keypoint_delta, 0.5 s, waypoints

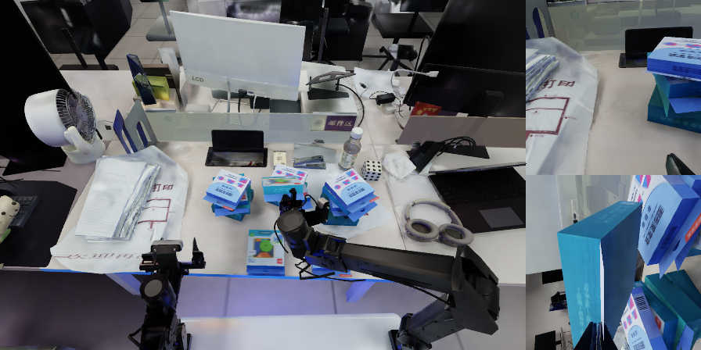R 53 637 435, -15 28 95, 0 96 -29, 2. L -255 716 340, -6 15 99, 100 7 5, 88. Camera 858, -1 77 63, 100 2 0

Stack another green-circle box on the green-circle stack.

R459522432517511499517502501 L500500500
